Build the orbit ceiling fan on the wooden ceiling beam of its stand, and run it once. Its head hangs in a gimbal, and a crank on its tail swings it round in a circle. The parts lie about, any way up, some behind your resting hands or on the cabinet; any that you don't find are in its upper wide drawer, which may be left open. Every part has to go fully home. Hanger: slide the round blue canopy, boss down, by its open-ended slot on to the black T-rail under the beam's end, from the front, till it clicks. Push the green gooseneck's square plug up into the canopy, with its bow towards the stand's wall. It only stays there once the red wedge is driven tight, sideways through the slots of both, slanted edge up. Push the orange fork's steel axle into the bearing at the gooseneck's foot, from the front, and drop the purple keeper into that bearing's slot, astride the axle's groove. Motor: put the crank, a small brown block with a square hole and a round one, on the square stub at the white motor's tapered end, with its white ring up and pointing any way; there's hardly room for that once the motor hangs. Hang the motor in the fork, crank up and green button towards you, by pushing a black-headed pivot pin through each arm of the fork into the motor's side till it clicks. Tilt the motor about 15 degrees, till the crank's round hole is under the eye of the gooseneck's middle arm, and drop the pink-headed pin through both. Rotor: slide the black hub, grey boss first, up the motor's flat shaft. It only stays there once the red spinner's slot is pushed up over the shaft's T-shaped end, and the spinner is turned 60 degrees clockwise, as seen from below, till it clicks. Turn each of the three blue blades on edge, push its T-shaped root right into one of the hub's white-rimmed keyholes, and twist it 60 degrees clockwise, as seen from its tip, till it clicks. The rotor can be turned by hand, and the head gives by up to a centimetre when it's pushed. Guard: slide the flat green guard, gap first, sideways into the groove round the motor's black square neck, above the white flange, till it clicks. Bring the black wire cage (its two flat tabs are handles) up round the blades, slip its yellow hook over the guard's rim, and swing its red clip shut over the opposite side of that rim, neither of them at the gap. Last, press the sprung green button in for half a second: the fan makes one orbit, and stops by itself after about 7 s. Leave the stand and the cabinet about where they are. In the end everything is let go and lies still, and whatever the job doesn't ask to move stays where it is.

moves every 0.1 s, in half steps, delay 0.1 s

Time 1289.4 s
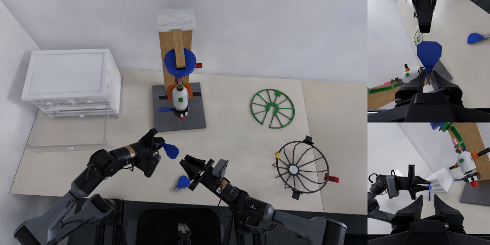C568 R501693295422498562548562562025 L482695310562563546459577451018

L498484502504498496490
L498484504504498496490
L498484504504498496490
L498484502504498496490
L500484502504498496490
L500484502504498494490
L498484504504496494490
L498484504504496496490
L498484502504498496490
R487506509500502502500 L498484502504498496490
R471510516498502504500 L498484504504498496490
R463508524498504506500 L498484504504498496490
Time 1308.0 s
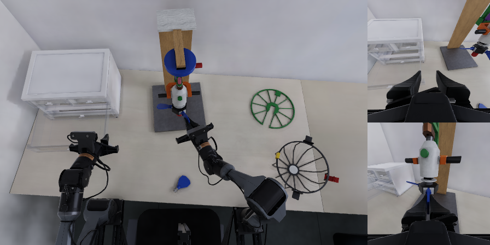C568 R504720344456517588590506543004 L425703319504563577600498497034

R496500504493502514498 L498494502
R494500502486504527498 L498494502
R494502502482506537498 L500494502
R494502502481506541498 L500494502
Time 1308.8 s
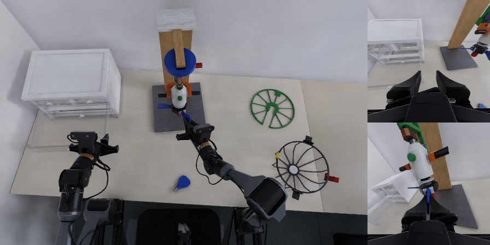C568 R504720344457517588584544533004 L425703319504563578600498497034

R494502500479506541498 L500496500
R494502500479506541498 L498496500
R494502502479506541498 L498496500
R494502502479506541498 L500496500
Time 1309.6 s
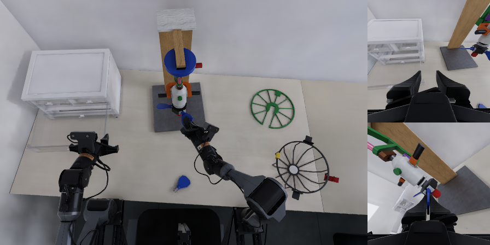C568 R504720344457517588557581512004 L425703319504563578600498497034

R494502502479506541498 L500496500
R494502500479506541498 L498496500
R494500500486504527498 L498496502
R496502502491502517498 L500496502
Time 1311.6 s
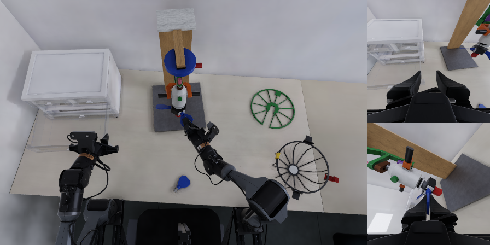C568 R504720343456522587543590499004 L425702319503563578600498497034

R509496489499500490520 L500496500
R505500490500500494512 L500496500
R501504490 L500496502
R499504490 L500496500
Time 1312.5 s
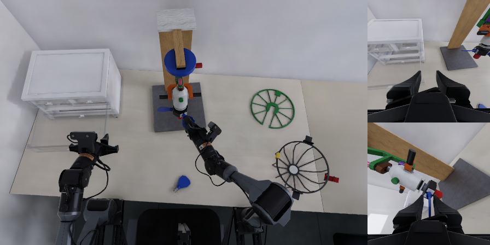C568 R506718343459522588545589499022 L425702319503563578600498497034

R508500463498496496500 L500496502
R513506455496496496500 L500496502
R517508447496496494500 L500496500
R517508447496496494500 L500496500
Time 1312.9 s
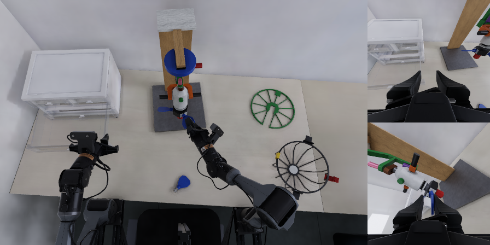C568 R508716340458521589544590500022 L425702319503563578600498497034

R515508451496496494500
R510512463496496494500 L500496502
R508514467496496494500 L500496500
R506514468496496494500 L500496500
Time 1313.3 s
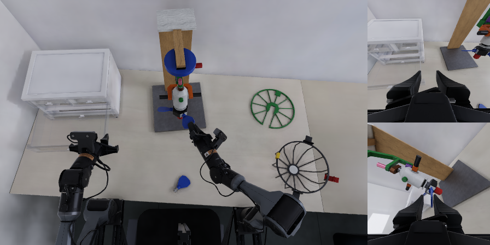C568 R510714335459521589544590500022 L425702319503563578600498497034

R506514468496496494500 L500496502
R508514467496496494500 L500496502
R508512467496496494500 L500496500
R508512467496496494500 L500496500
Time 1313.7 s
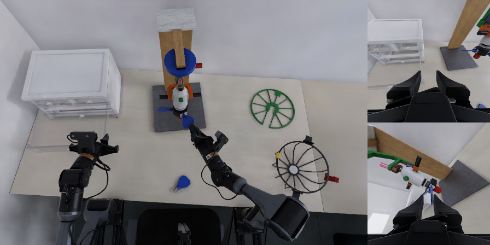C568 R511714332459521589544590500022 L425702319503563578600498497034

R504516474494496494500
R503518478494494494500 L500496502
R501520480494494494500 L500496500
R499520482496494494500 L500496500
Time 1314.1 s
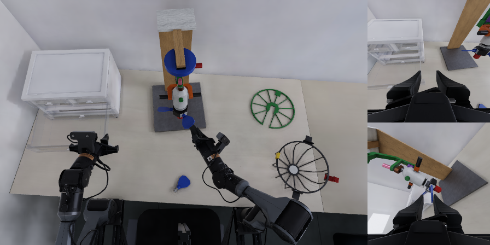C568 R512713331459521589544590500022 L425702319503563578600498497034

R497520482496494494500
R497518482496494494500
R499518484496496494500 L500496502
R499518484496496494500
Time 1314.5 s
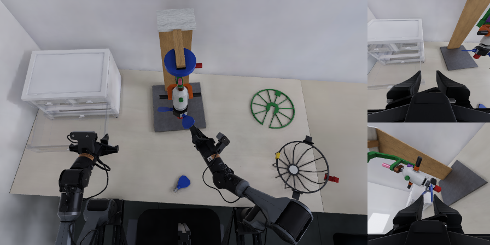C568 R512713331459521589544590500022 L425702319503563578600498497034

R499518484496496494500
R499518484496496494500
R499518484496496494500
R499518484496494494500
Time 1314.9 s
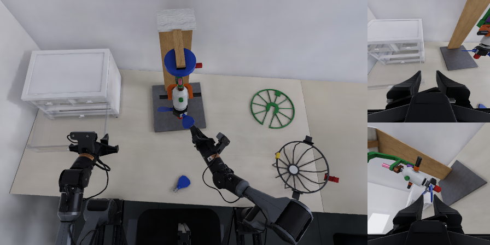C568 R512713331459521589545590499022 L425702319503563578600498497034

R499518484496494494500
R499518484496494494500
R499518482496496494500
R499518484496496496500
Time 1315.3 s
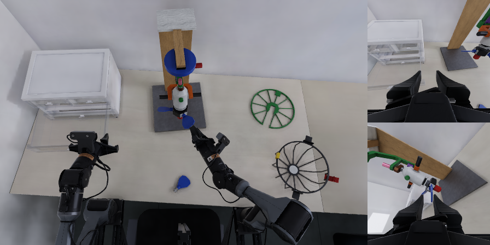C568 R512713331458521589545589500022 L425702319503562578600498497034

R508502496509492487478
R517488509523488479478
R519478513534484472493
R519476511538482470500
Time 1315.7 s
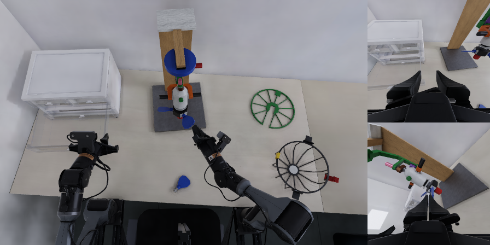C568 R514710333456515589551585511000 L425702319503562578600498497034

R512482503536478468500
R508492498534476468500
R503504490530474466500
R499514486526472464500
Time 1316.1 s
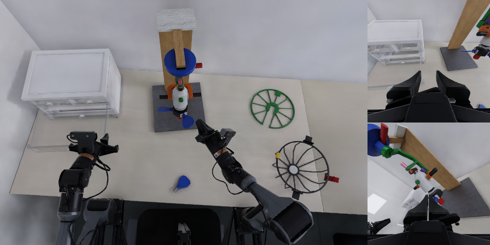C568 R516705335449504586560573532000 L425702319503562578600498497034

R499522490522472463500
R500526496522472463500
R502526504522472463500
R501520510524472462500
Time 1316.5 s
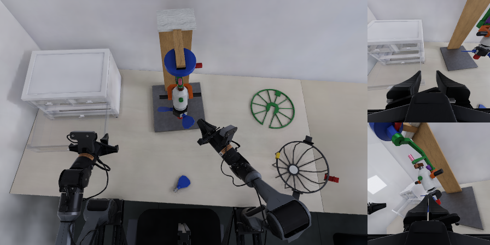C568 R518707336437503577567552553000 L425702319503562578600498497034

R505522516522470463500
R511530519520470461500
R517542519516472463500
R519548517510474463500
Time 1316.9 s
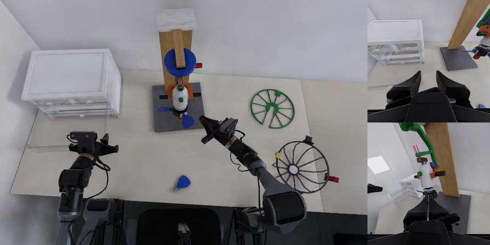C568 R520710341426508567566530569000 L425702319503562578600498497034

R499544518506480472500
R481538521503486480500
R461528520501494490500
R451522519500502492500
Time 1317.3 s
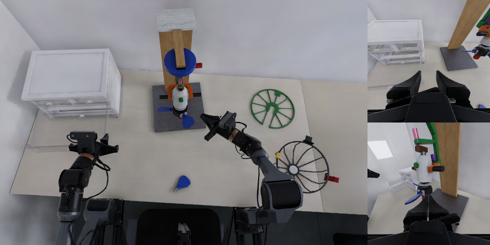C568 R520714345422514561562521575000 L425702319503562578600499497034

R450514499498514492500
R455508483498524492500
R458504469497532490500
R459504460497538488500
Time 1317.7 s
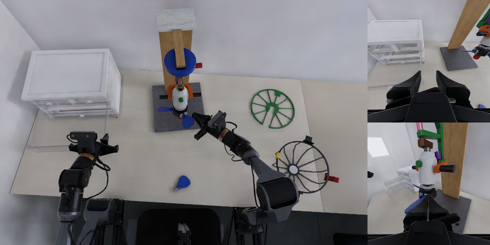C568 R510714345428515567569518570000 L425702319503562578600499497034

R458508463495540488500
R454510465493540486500
R452514471491540487500
R450516477491538487500
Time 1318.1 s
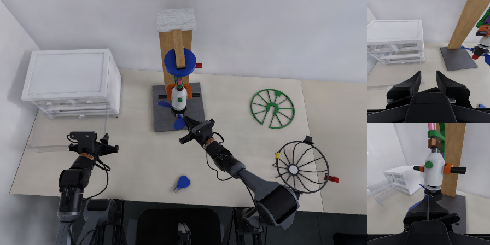C568 R501713341446518582584514553000 L425702319503562578600499497034

R447516489493536486500
R444522496493536484500
R444524505495536484500
R446524509495536484500
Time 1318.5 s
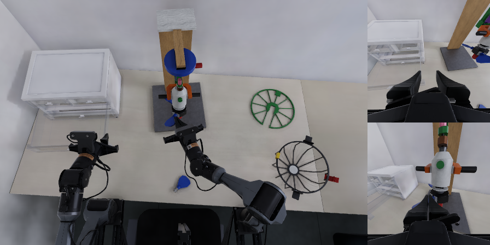C568 R491713342466521592594510533000 L425702319503562578600499497034

R455524517495534486500
R461524516495528486500
R471524512495522488500
R477522509495516490500
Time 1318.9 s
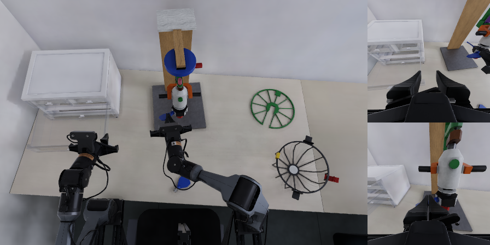C568 R485714347485523596599505514000 L425702319503562578600499497034

R481522509495512490500
R482522507495510490500
R486520501496506492500
R486518499496504492500
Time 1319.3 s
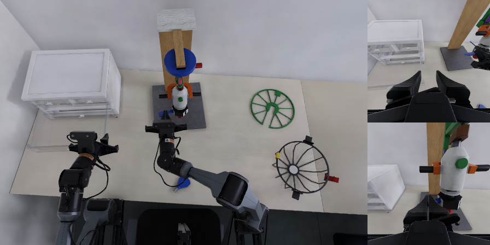C568 R483715350494523597600503505000 L425702319503562578600499497034

R484518499496504494500
R482518501496504492500
R484518501496504492500
R486518497496500494500
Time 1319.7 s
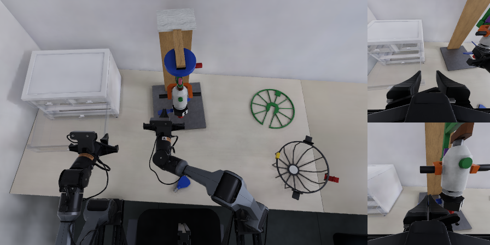C568 R482716352499523597600502500000 L425702319503562578600499497034

R488516493496498494500
R489516489496496496500
R489516489496496496500
R489514489498494496500
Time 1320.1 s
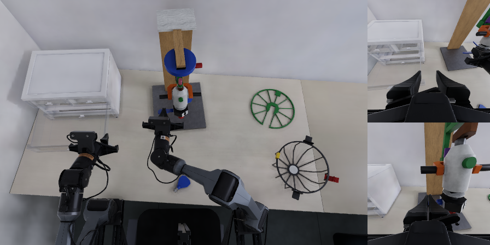C568 R482716352501524597600501498000 L425702319503562578600499497034

R489514489498494496500
R489514489498494496500
R489514489498494496500
R489514489498494496500
R489514489498494496500
R489516489498494494500
R489514489498494494500
R489514489498494496500
R492510468496490496500
R495506450496484498500
R496504440496480498500 L526514506492510499510
R496500438498478502500 L553526513482518495510
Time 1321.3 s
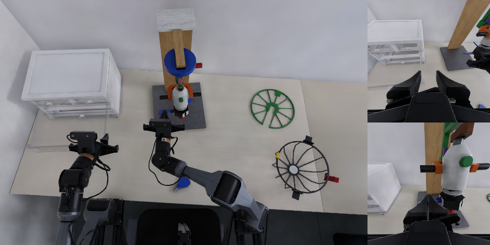C568 R483716349500525597600500500000 L426702319504562578600498496037

R493498450498480502500 L557528512480520495505
R508502463494478504500 L561540510474520496500
R522508473490474505500 L566548506470520498500
R525510476490474505500 L564546502472518498500
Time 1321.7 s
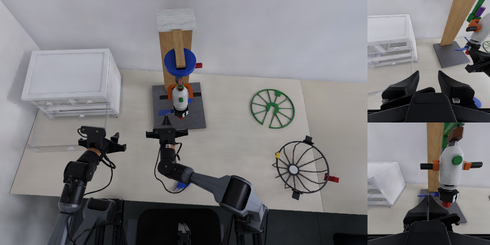C568 R485716343491526596600502508000 L435705321514568572599496485044

R537516482486474507500 L566548498470518498500
R549520481482470507500 L568550494470520500500
R549524481482472507500 L566548492470518502500
R543502487487472511500 L567550484470518504500
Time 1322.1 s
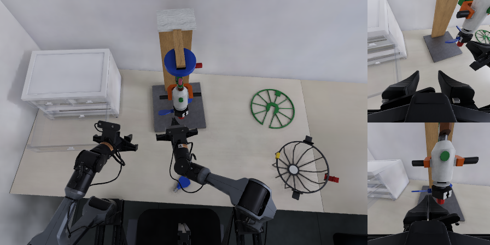C568 R494717342478532592597509521000 L448712322523578558596492473044

R538480492489472515500 L571552480468518504500
R534468494491472517500 L567550478470518506500
R539460490493474514500 L563550474472518508500
R545460485493476510500 L562550468473518510500
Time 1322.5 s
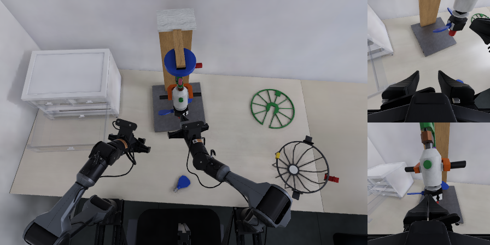C568 R501712343466532588594519530000 L458718320526585545593490465044

R553456481492478506500 L562550464473516510500
R537474480492482502500 L542540471476512507500
R544488473490486499500 L540540469479512509500
R556496466488490495500 L546544461477514511500
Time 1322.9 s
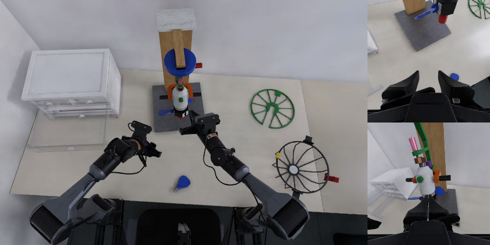C568 R509702343457530585589525537000 L468724316526591533590489457044

R570494464486490493500 L555550452475516514500
R550500467488492493500 L538540464479512511500
R550504459487492489500 L536542460481512513500
R557508450487492487500 L537544452479512515500
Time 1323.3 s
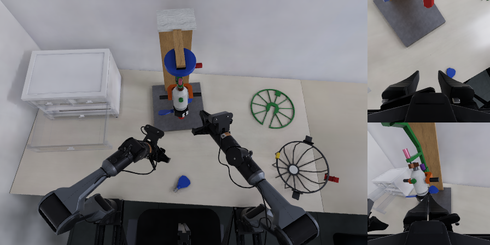C568 R520698341455534583589526538000 L476730311524594523586490451044

R571508445485494487500 L545550443477514517500
R551512455487494489500 L529540456481510515500
R549522453485498489500 L525540454483512515500
R555530448481502487500 L527544446481514517500
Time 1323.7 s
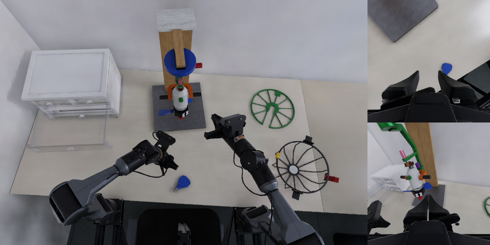C568 R530696336457539581590523537000 L484735304519597513583491445044

R569534444479506483500 L532550436479516521500
R551532455481504487500 L523540448483510517500
R553534453481508487500 L519540447485510519500
R559538448479512487500 L518544441485512521500
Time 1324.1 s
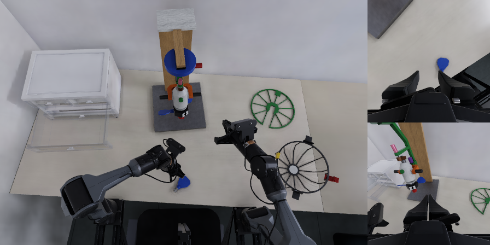C568 R541697330464548580593519531000 L490742296512599505578493438044

R570540441477516485500 L520550431483514523500
R551538453481510487500 L509540445485510519500
R553536453483512485500 L506540443487510521500
R559532448485516485500 L508544435487512523500
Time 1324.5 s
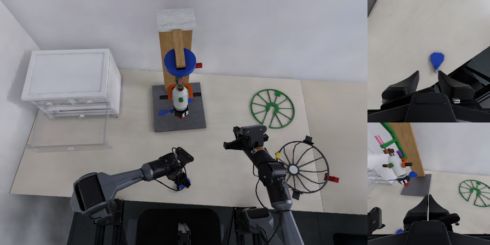C568 R552699324474555579597514522000 L495748288504600499574496433044

R565532446485520483500 L508546429488514525500
R549530455487514487500 L500538444489510521500
R542528459489512489500 L492522466493504514500
R536524462491510489500 L489510485495500510500
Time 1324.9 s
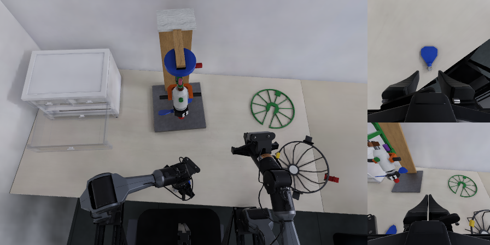C568 R561700318487559580599507512000 L497754279496600496569500428044

R532522464491510491500 L487506491495500508500
R530522468491510491500 L485506491495500508500
R524524472492508493500 L485508491495500508500
R520524475492506495500 L485508491495500508500
